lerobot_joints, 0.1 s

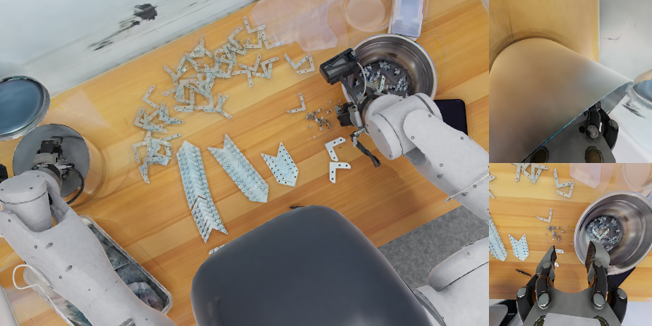R joints -95 -44 86 -124 -54 22 73, 359 -317 112, 45 0 -90, 7 -100 4, 57. L joints 61 -97 -109 -75 57 41 -57, 545 256 53, 52 -19 -84, 77 -33 55, 47. Camera 172 14 1285, 14 -7 -99, -44 -90 0
{"right_j1.pos": -95.5, "right_j2.pos": -44.2, "right_j3.pos": 86.1, "right_j4.pos": -123.5, "right_j5.pos": -53.8, "right_j6.pos": 22.5, "right_j7.pos": 72.7, "right_grip.pos": 47, "left_j1.pos": 60.6, "left_j2.pos": -97.2, "left_j3.pos": -108.9, "left_j4.pos": -74.8, "left_j5.pos": 56.7, "left_j6.pos": 41.2, "left_j7.pos": -57.0, "left_grip.pos": 39}

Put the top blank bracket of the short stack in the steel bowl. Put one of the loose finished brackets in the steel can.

{"right_j1.pos": -97.8, "right_j2.pos": -44.8, "right_j3.pos": 79.9, "right_j4.pos": -126.4, "right_j5.pos": -57.4, "right_j6.pos": 27.7, "right_j7.pos": 68.4, "right_grip.pos": 47, "left_j1.pos": 58.3, "left_j2.pos": -96.5, "left_j3.pos": -108.2, "left_j4.pos": -70.1, "left_j5.pos": 58.0, "left_j6.pos": 42.5, "left_j7.pos": -56.3, "left_grip.pos": 49}
